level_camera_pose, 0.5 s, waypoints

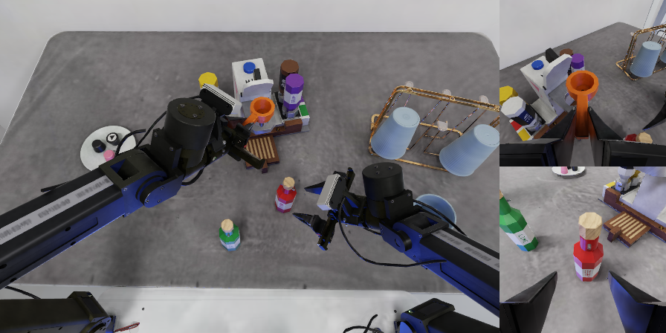R 108 643 243, -72 59 36, 46 2 89, 59. L -15 494 340, 53 50 69, 79 1 -61, 14. Camera 726, -1 89 46, 100 1 0
R527661311428559536546502589059 L496624335553550569579501439014

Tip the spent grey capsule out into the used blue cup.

R527660312429558539547499588058 L496623335553549569579500439000
